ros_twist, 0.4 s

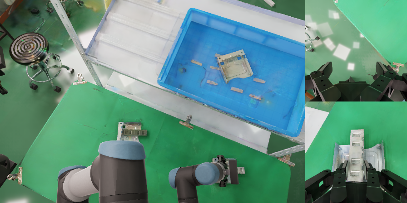R 475 -715 42, 37 -38 -85, -88 -45 -18, 29. L 329 251 324, -1 -1 -100, -65 -76 1, 85. Camera 197 -480 1135, 37 18 -91, 44 -90 0

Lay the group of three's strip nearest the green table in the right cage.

right_twist: {linear: {x: -0.001, y: -0.001, z: 0.000}, angular: {x: 0.01, y: -0.01, z: 0.00}}
right_gripper: {position: 0.047}
left_twist: {linear: {x: 0.000, y: 0.000, z: 0.000}, angular: {x: 0.00, y: 0.00, z: 0.00}}
left_gripper: {position: 0.085}
